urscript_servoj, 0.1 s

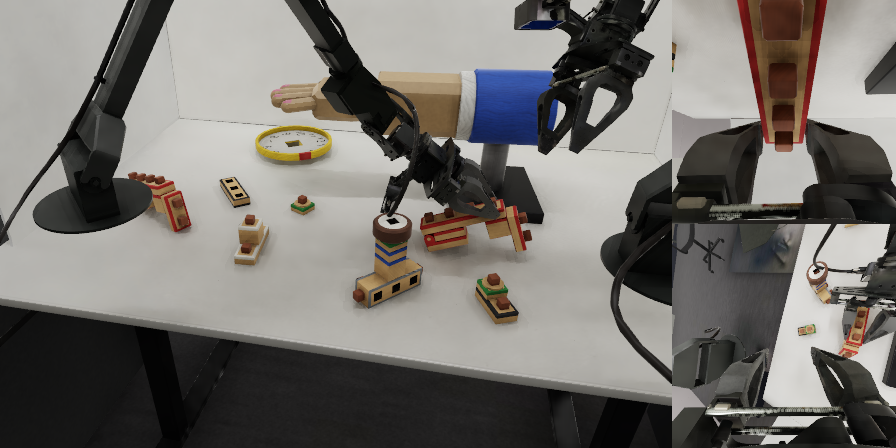R joints 2 -7 34 19 93 -102, 186 -217 236, -49 32 -81, 87 26 -42, 65. L joints -45 34 20 -101 36 -47, 280 -153 89, 0 -80 -59, 100 -1 0, 31. Camera -451 -73 476, 84 17 -52, 20 -98 0
servoj([0.0301, -0.1253, 0.5933, 0.3372, 1.6177, -1.7744]) # right
rq_move(10) # right
servoj([-0.7834, 0.5888, 0.3459, -1.7565, 0.6246, -0.8159]) # left
rq_move(139) # left

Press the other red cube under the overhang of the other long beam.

rq_move(11) # right
servoj([-0.7942, 0.5829, 0.3344, -1.7672, 0.6171, -0.8180]) # left
rq_move(255) # left
